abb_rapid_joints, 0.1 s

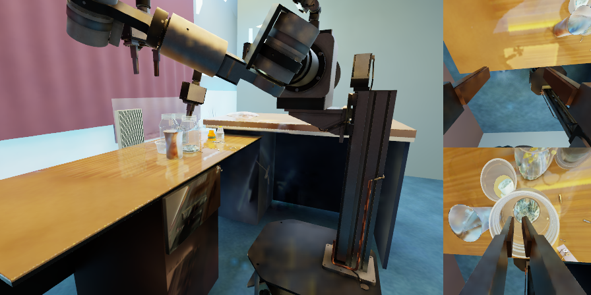R joints 6 113 6 -35 87 83 62, 550 72 173, 17 16 -97, -5 -98 -18, 10. L joints -30 49 -10 -99 -119 115 -63, 422 452 362, 1 1 -100, -5 -100 -2, 74. Camera -160 1014 290, 47 -85 -23, -88 -48 0
T_ROB_R: MoveAbsJ [6.1,112.8,6.2,-35.4,86.6,83.3,62.2], vmax, fine, tool0;
T_ROB_R: g_MoveTo 10.1;
T_ROB_L: MoveAbsJ [-30.4,48.6,-10.4,-98.6,-118.5,115.3,-63.0], vmax, fine, tool0;
T_ROB_L: g_MoveTo 74.0;

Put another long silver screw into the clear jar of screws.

T_ROB_R: MoveAbsJ [7.2,112.9,6.8,-34.9,87.1,84.1,61.7], vmax, fine, tool0;
T_ROB_R: g_MoveTo 9.1;
